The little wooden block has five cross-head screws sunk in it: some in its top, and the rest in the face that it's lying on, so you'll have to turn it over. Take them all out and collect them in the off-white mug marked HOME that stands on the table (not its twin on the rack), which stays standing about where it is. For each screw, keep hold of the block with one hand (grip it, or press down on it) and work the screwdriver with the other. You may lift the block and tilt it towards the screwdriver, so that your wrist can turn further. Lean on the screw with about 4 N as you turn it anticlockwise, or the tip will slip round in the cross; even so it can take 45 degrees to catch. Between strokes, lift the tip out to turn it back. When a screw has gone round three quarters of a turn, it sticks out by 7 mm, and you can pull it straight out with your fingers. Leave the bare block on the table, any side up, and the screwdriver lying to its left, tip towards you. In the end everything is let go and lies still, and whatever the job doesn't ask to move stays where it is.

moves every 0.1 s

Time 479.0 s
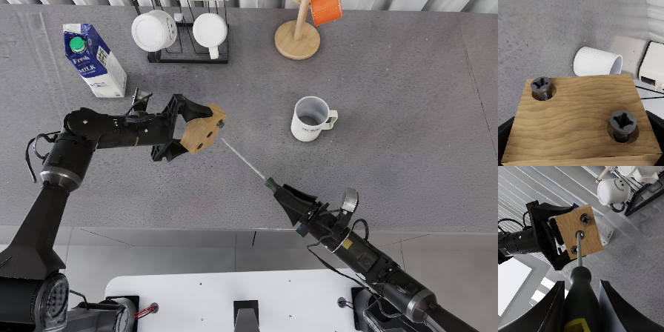C571 R518657290424500565533586538027 L477654322578555529542419541088

R498500499451497545490 L508495499501503500490
R499500499454498541490 L508494498501503499490
R499499499465498532490 L506495498501503500490
R499499499474499523490 L505496498501503500490
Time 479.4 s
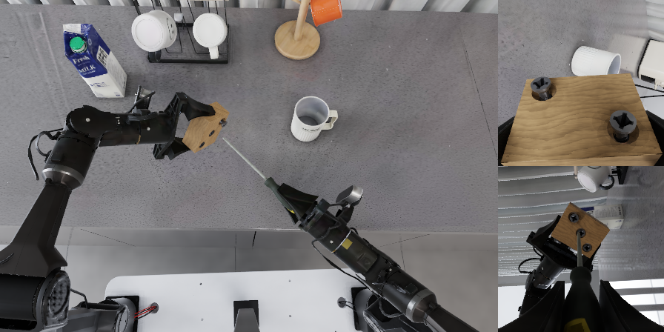C571 R518657290424500566493600493027 L478654323579555529542419540088

R499499499486499513490 L505496497
R499499499493499506490 L504496496
R500499500497500502490 L504496496
L504496496
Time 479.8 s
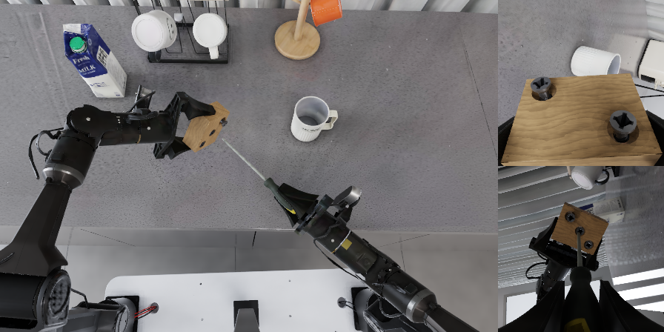C571 R517657289424500565486598484027 L478654323579555529542419540088

L504496496
L504496496
L504496496
L503497497
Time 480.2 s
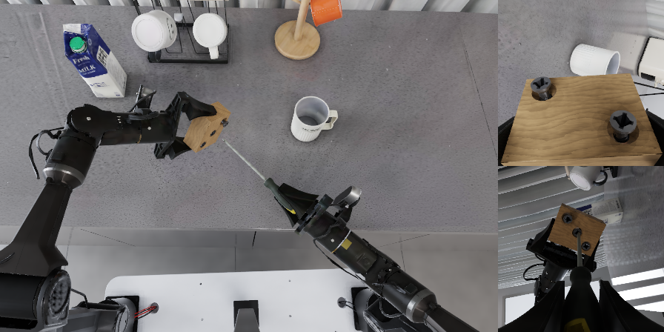C571 R518658289424501565487598483027 L478653322579555528543418539088

R500497500 L502498498
R500496500
R500497500
R500497499
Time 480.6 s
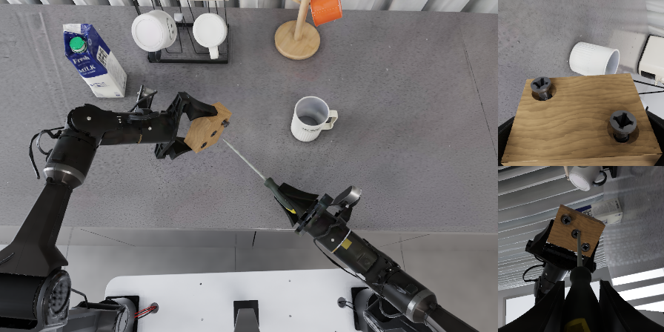C571 R518657289425501566486598483027 L479653322579555527543418539088

R500498499
R500498500 L504501499500501500490
R500498500 L508503499500502500490
R500498500 L509504499499503500490
R499498499 L508504500
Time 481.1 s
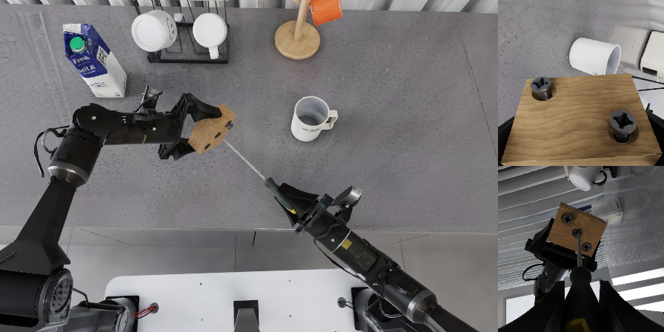C571 R518657289425501566486598483027 L481654321580555525544419538088

R499498499 L504502501
R500498500 L502501501
hold
R500498500
R500498500
R500498500
R500498500
R500498500
R500498500
R500498500
hold
R500498500
R500498500
R500498500
L499500500
hold
L498500500
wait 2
